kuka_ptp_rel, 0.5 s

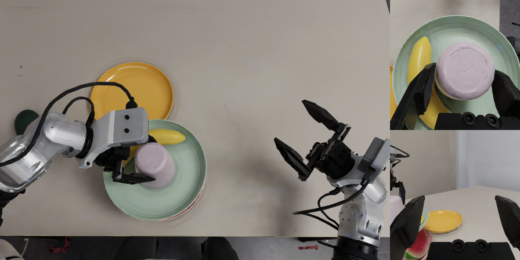R joints -5 -41 -12 9 61 -1 69, 294 -192 218, 54 77 35, 82 -57 -2, 81. L joints -51 63 -28 -29 -48 62 -57, 234 43 161, 3 -70 -71, -100 -5 2, 61. Camera 89 -42 685, 37 2 -93, 6 -100 0

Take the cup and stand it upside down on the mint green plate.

R: GRIP(82.2)
L: PTP_REL {A1 -0.09, A2 0.18, A3 0.18, A4 -0.24, A5 -0.39, A6 0.21, A7 0.14}
L: GRIP(46.4)
